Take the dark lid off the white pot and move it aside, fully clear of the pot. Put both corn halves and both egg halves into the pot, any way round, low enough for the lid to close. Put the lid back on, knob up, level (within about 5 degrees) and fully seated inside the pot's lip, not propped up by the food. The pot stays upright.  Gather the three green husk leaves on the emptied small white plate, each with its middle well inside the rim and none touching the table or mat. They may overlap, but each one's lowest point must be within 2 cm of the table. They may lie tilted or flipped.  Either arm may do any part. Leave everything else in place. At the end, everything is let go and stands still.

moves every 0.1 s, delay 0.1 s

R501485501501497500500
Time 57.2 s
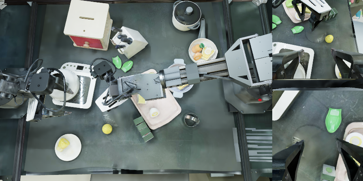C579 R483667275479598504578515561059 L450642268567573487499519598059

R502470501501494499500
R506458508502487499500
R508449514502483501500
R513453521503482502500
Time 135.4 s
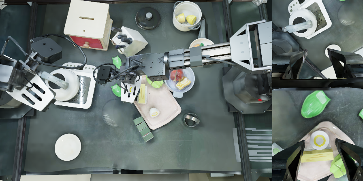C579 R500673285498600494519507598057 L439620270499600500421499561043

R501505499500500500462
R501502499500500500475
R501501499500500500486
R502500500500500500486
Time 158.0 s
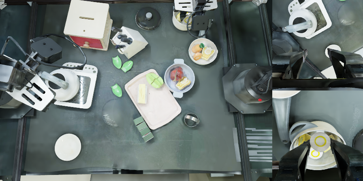C579 R555667360499600502400499495034 L439620270499600500421499561043

R504512499499501499514
R505507499499501499509
R504503498499501499506
R505504497
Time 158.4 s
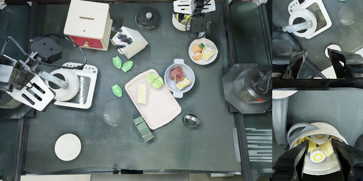C579 R555670361498600502400499495041 L439620270499600500421499561043

R505504497
R505504497
R504485500
R503467503
R495450508
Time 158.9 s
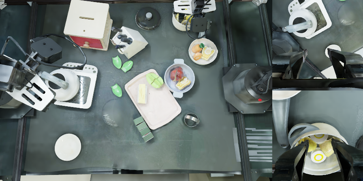C579 R555669360500600501400500495041 L439620270499600500421499561043

R488442512
R477454511
R470467510
R463482507501499501505
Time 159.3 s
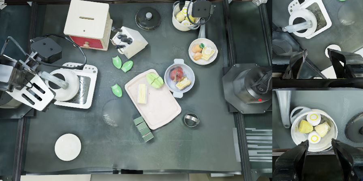C579 R551653364500600501400500497042 L439620270499600500421499561043

R460491507500499501505
R460498507
R460502508
R461507507
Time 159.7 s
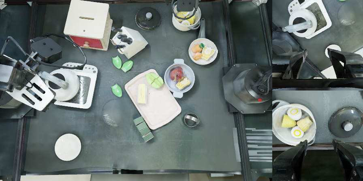C579 R537650366499600501400499496046 L439620270499600500421499561043

R462511506
R475507504
R479507504
R480508505
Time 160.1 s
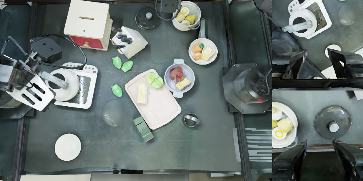C579 R526655368499600501400499496046 L439620270499600500421499561043

R480509505
R485505502
R489504501
R492505502
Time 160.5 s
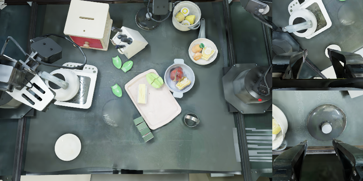C579 R521659369499600501400499496046 L439620270499600500421499561043

R492505502
R493505501
R493503501
R493502501
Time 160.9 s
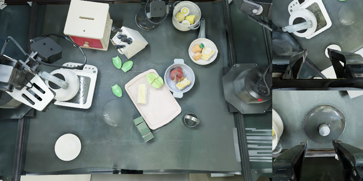C579 R519662369500600500400500496046 L439620270499600500421499561043

R493502501
R493501501
R495499501
R497497501
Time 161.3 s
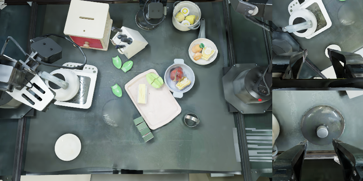C579 R518664369500600500400500496046 L439620270499600500421499561043

R498495500
R498495500
R498495500
R497495500
R497495501
R498495500
R498496500
R498496500
R498496500
R499496500
R499496501
R499497500
R499496500
R499497500
R499497500
R499497500
R499497500
R498507499
R496517498501500501500
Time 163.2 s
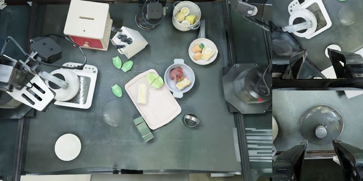C579 R517664369499600501400499496046 L439620270499600500421499561043

R497522498
R500524496
R502518497
R503514497
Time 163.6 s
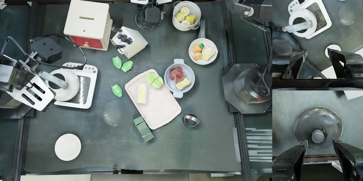C579 R515670369497600502400497496046 L439620270499600500421499561043

R504512498
R503511497
R503508498500500499465
R503506498500500499465
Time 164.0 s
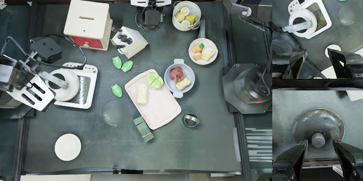C579 R515673369497600502400497496040 L439620270499600500421499561043

R503505497499500499478
R503504497499500499488
R503504498499500499488
R503504498499500499488
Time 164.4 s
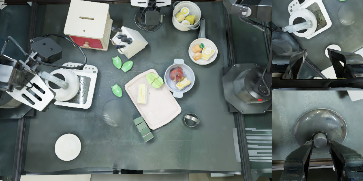C579 R515673369497600503400497496024 L439620270499600500421499561043

R502487499
R500469501
R507452500
R515439501
R527436501
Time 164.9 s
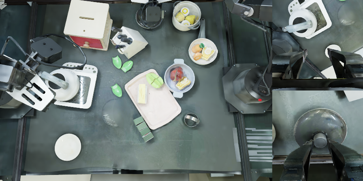C579 R517665368500600500400500496024 L439620270499600500421499561043

R537439503
R543453504
R544466503
R542477501
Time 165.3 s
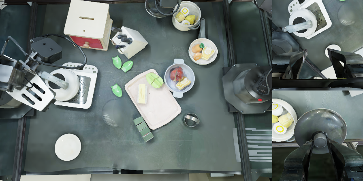C579 R527647369499600502400499496024 L439620270499600500421499561043

R542484499
R542493499
R543499499
R530500500
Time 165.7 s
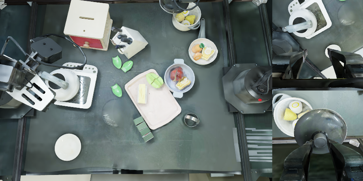C579 R540643368499600502400499496024 L439620270499600500421499561043

R525504500
R523507499
R525509499
R519506501
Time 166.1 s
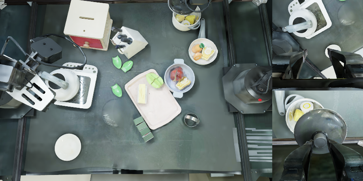C579 R548645368499600502400499496024 L439620270499600500421499561043

R515508501
R512509500
R511509500
R510508501
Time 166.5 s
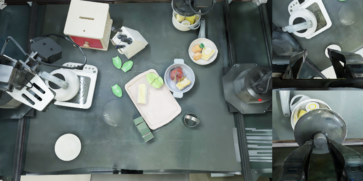C579 R552647368499600502400499496024 L439620270499600500421499561043

R510507501
R510507500
R510507500
R509506500
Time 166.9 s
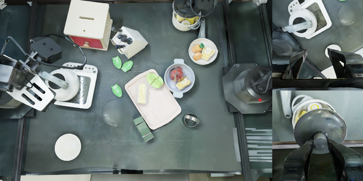C579 R553650368498600502400499496024 L439620270499600500421499561043

R507503500
R507501500
R506500500
R506501500
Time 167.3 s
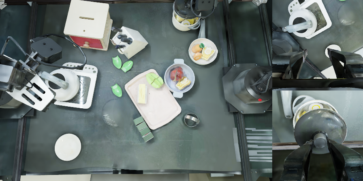C579 R554651368498600502400498496024 L439620270499600500421499561043

R506501500
R506500501
R505500500
R505500500
R505500500
R505500500
R505500500
R505500500
R505500500
R505501499
R504500500
R504500500
R504500500
R505507497
R506514494
R505518494
R504517495
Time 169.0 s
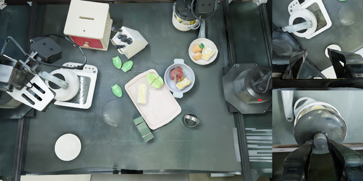C579 R555654368498600502400498496024 L439620270499600500421499561043

R503515496
R502514498
R503514498
R503514498
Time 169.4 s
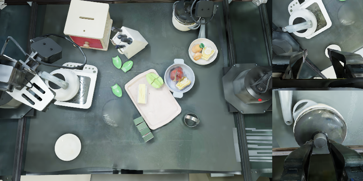C579 R556658367497600503400498496024 L439620270499600500421499561043

R503512498
R502512498
R503515497
R504516496
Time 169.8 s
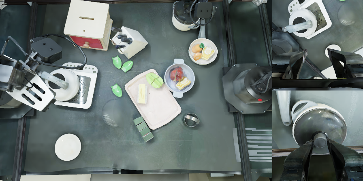C579 R555659367497600504400497496024 L439620270499600500421499561043

R505515496498500498490
R505514496498500498490
R504513497497500498490
R504513497497500498490
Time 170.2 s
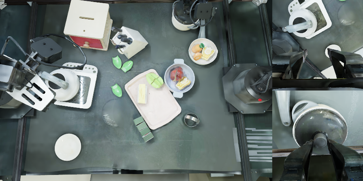C579 R555659368496600504400497496024 L439620270499600500421499561043

R504513496497500498490
R504513496497500498490
R503513496497500498490
R504513496497500498490
R504513496497500498490
R503512497497500498490
R503513496497500498490
R504513496497500498490
R504513496497500498490
R503512497497500498490
R506513494497500498490
R508513492497500498490
R509513491497500498490
R508512492497500497490
R507513492496500497490
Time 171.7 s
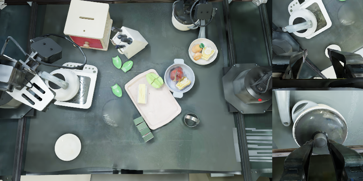C579 R555659367496600505400496496024 L439620270499600500421499561043

R507513492496500497490
R508513492496500497490
R507512492496500497490
R507513493496500497490
R507513492496500497490
R508513492496500497490
R507513492496500497490
R507513492496500497490
R507513492496500497490
R507512493496500497490
R507513492496500497490
R507510493496500497490
R506507494496500497490
R506505494496500497490
R505503495496500497490
R504503497497500498490
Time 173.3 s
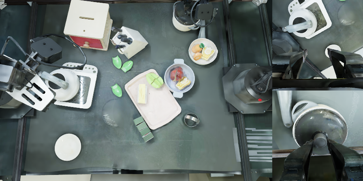C579 R556659366497600504400497496024 L439620270499600500421499561043

R503504498
R502506501
R501508501
R502510501
R502511500
